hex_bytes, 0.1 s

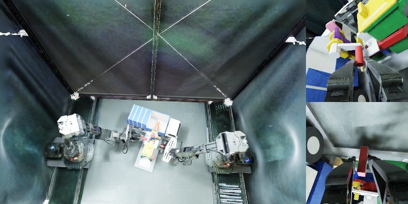R 97 1223 272, -39 85 36, -41 19 -89, 18. L -32 1156 313, 97 24 -7, -23 72 -65, 13. Camera 1257, 3 90 44, 100 -3 0

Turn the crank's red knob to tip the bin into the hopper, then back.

800800800800800800B3B8067FF802800800800FFF
